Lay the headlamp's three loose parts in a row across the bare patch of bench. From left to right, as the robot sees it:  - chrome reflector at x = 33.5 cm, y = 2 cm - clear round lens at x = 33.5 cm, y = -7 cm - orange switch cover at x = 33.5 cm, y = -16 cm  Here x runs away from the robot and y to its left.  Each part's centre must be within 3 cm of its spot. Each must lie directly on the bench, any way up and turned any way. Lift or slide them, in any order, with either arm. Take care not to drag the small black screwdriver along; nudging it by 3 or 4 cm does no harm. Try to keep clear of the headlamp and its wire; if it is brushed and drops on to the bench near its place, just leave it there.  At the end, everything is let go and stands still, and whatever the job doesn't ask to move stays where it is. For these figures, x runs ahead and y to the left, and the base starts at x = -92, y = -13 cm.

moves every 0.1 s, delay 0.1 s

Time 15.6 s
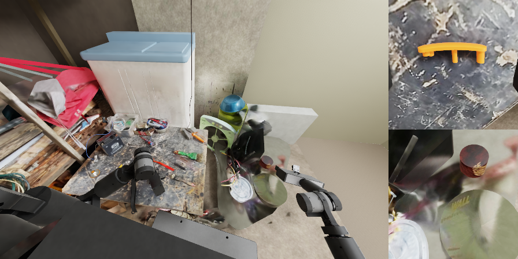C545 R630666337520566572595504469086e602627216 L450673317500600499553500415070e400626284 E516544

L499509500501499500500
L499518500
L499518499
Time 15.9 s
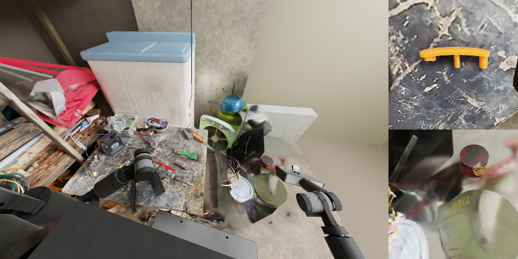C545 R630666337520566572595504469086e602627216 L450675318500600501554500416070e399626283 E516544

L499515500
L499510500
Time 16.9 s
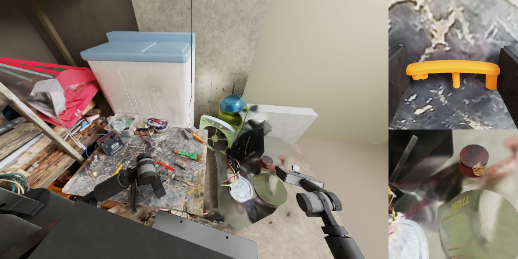C545 R630666337520566572595504469086e602627216 L450682317500600501554500416049e397626281 E516544

L500500500500500500493
L500491500
L500482500
L500479500
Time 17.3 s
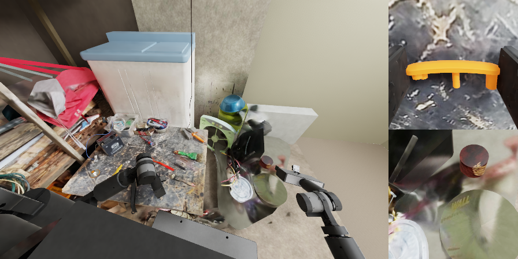C545 R630666337520566572595504469086e602627216 L450680317500600501554501416049e398626281 E516544

L500480500e510500501
L501488500e508501499
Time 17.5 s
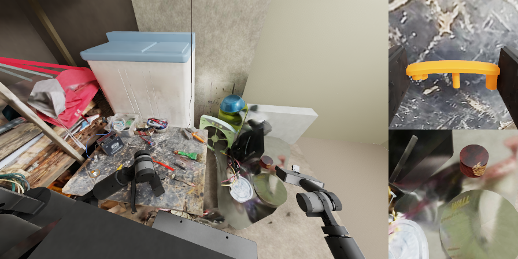C545 R630666337520566572595504469086e602627216 L449675317500600501554501416049e399626282 E516544

L501496500
hold
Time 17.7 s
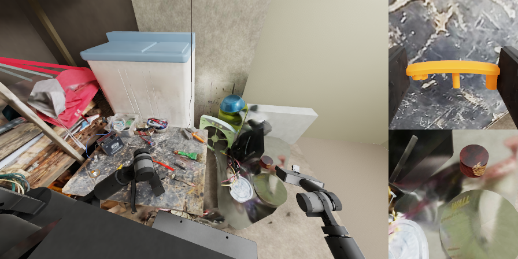C545 R630666337520566572595504469086e602627216 L450674317500600500553500416049e400626282 E516544

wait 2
L495500510500495500490
L491500519500490500490
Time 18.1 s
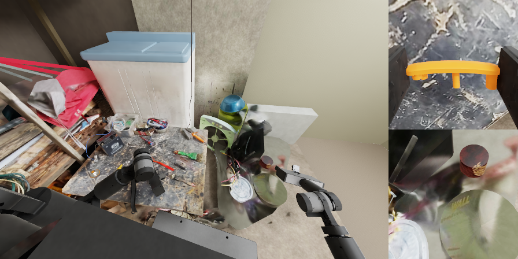C545 R630666337520566572595504469086e602627216 L449673318500600501555500416049e400626282 E516544

L485499534500483500490
L479498545500477499490
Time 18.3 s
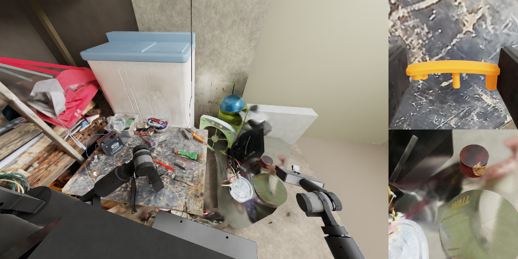C545 R630666337520566572595504469086e602627216 L446673323499600500562501422049e400625284 E516544

L477497550500474499490
L476498552500474500490
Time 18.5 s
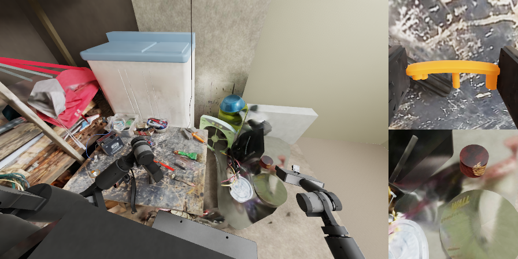C545 R630666337520566572595504469086e602627216 L441673333500600500576500435049e401624287 E516544

L476498553500474500490
L476497553500473500490
